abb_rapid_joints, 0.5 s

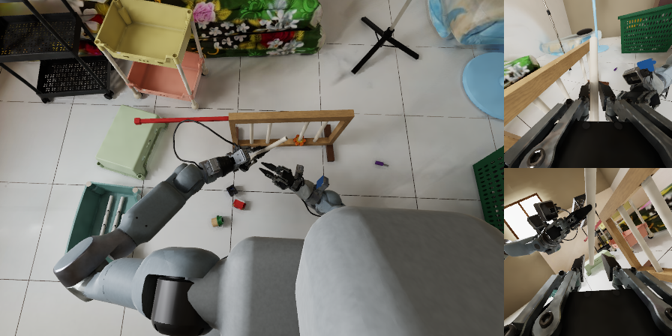R joints -56 74 -16 52 59 27 -63, 367 88 209, 37 90 22, 83 -21 -52, 33. L joints 66 -36 5 -98 -26 -16 24, 409 81 285, 49 -83 -27, -87 -46 -16, 15. Camera 75 114 1201, 28 1 -96, 6 -100 0
T_ROB_R: MoveAbsJ [-55.6,73.7,-15.6,51.8,58.5,26.5,-63.4], vmax, fine, tool0;
T_ROB_R: g_MoveTo 33.1;
T_ROB_L: MoveAbsJ [66.2,-35.8,5.0,-98.4,-26.0,-16.1,24.3], vmax, fine, tool0;
T_ROB_L: g_MoveTo 15.0;

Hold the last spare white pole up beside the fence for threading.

T_ROB_R: g_MoveTo 33.7;
T_ROB_L: MoveAbsJ [65.7,-35.9,5.0,-98.5,-25.8,-16.1,24.4], vmax, fine, tool0;
T_ROB_L: g_MoveTo 0.0;
